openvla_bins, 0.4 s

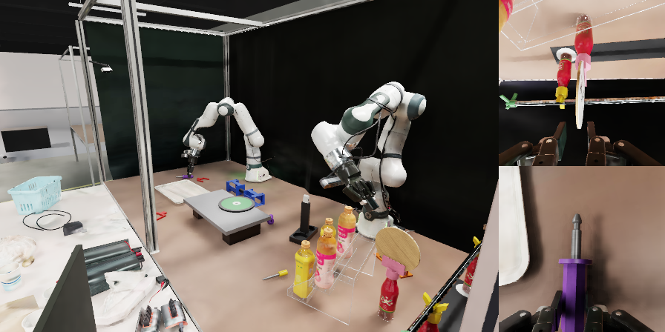R -505 82 2331, -22 97 -10, -43 0 90, 28. L 404 134 926, 41 80 -44, 83 -13 54, 27. Camera 755, 0 -96 -28

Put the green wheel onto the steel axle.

128 107 122 127 128 128 0 128 128 128 128 128 128 80
